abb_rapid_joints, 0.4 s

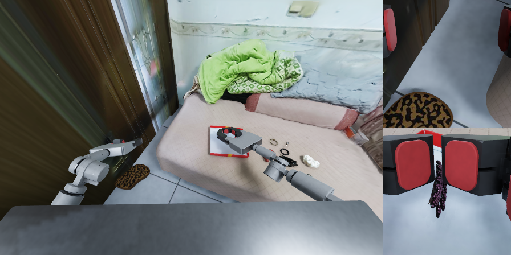R joints 120 -73 39 50 -2 5 -141, 814 -246 64, 82 44 -38, 47 -88 -2, 2. L joints -85 -89 109 -113 18 61 -26, 713 421 63, 76 1 -66, 3 -100 2, 106. Torso joints 262. Base. Camera 132 1 805, 69 -1 -72, -2 -100 0
T_ROB_R: MoveAbsJ [120.5,-73.3,39.1,50.1,-2.1,4.6,-141.0], vmax, fine, tool0;
T_ROB_R: g_MoveTo 2.1;
T_ROB_L: MoveAbsJ [-84.7,-88.7,109.1,-112.7,17.5,61.1,-26.2], vmax, fine, tool0;
T_ROB_L: g_MoveTo 106.0;
Set_torso [262.3];
Set_base [0.0,0.0,0.0];

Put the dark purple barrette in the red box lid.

T_ROB_R: MoveAbsJ [121.6,-77.3,39.4,39.6,-1.6,11.1,-144.1], vmax, fine, tool0;
T_ROB_R: g_MoveTo 0.0;
Set_base [0.0,0.0,0.1];
